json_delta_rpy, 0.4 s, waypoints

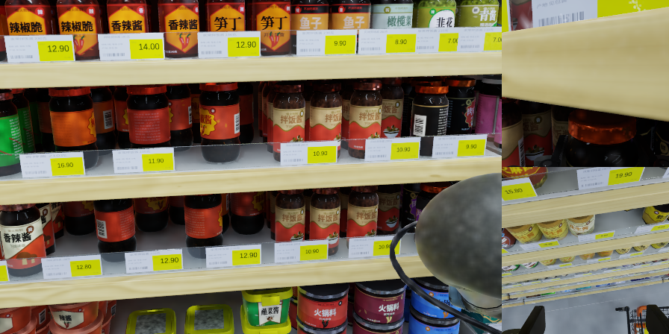R 371 -458 -123, 49 1 -87, -1 -100 -2, 88. L 495 219 -90, 81 58 2, 58 -81 0, 59. Camera -376 527 236, 96 2 -29, 2 -100 -1

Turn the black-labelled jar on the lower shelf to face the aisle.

{"left": {"position": {"x": 0.4, "y": 0.1, "z": -1.0}, "rotation": {"roll": 0.0, "pitch": 0.1, "yaw": -8.0}, "grip": 0.78}}
